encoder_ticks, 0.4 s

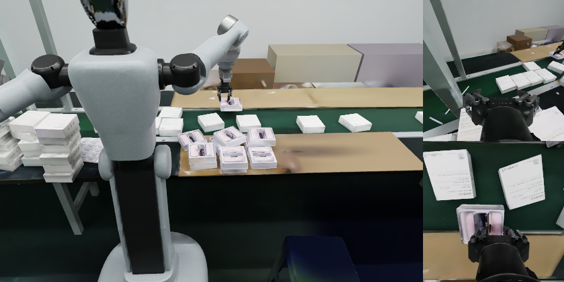R joints -142 -58 56 59 -41 41 -1, 641 -411 87, 23 1 -97, 0 100 1, 42. L joints 142 -53 -114 -122 -52 34 52, 301 457 311, 75 -32 -58, -39 -92 -1, 102. Camera -903 -273 842, 83 -3 -56, -4 -100 0
435,1389,2680,2714,1582,2513,2040,42,3667,1447,754,658,1451,2437,2639,102

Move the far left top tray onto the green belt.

437,1394,2679,2731,1555,2494,2053,0,3667,1447,754,658,1451,2437,2639,102
